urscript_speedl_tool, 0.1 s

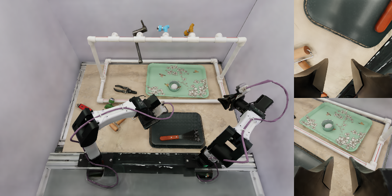R 411 784 463, -48 25 84, 87 0 49, 34. L -20 895 361, 26 96 11, 44 -1 -90, 51. Camera 998, -2 86 51, 100 2 0

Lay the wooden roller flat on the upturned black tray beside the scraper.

speedl(in_tool([0.000, 0.000, 0.000, 0.00, 0.00, 0.00]), a=5) # right
rq_move(160) # right
speedl(in_tool([-0.055, -0.091, -0.024, 0.08, 0.04, -0.24]), a=5) # left
rq_move(109) # left
